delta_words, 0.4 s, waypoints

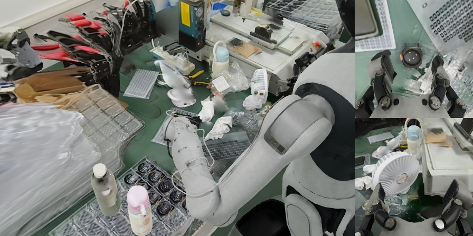R 456 879 1091, -69 25 68, 70 -1 71, 120. L 40 1047 802, 14 93 35, 90 3 -44, 75. Camera 1075, 0 72 69, 100 0 0

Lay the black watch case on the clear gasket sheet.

L left 1 down 20 away 2 tipaway 0 close 1
